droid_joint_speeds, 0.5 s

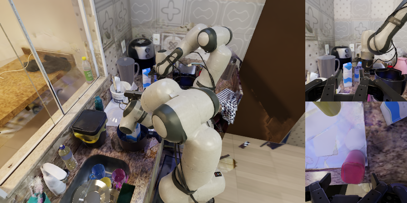R joints -1 -14 -38 -157 -13 145 -22, 311 -532 124, 0 2 -100, -9 -100 -2, 89. L joints -63 2 22 -138 -128 117 148, 373 -229 341, 8 -100 -1, -100 -8 0, 42. Camera 72 623 1031, 19 -72 -66, -97 -26 0

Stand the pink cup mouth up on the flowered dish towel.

[0.02, 0.10, 0.00, -0.02, 0.09, 0.11, -0.01, 0.45, 0.00, 0.00, 0.00, 0.00, 0.00, 0.00, 0.00, 0.53]
